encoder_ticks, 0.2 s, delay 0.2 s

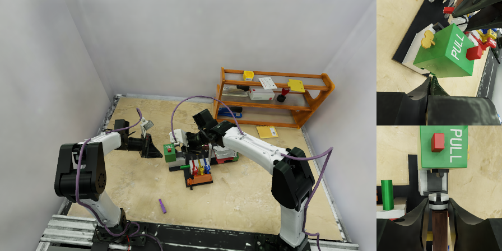R joints 46 117 96 -34 -31 -57, 327 90 122, 0 71 -70, 94 24 24, 27. L joints 8 99 54 -29 67 28, 308 201 96, 24 -90 -37, -62 -43 65, 0. Camera -83 53 819, 62 4 -79, 8 -100 2
2573,3382,3141,1658,1698,1395,27,2134,3173,2666,1716,2812,2366,0

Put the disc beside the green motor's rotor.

2558,3471,3287,1522,1634,1408,13,2134,3173,2666,1716,2812,2366,0
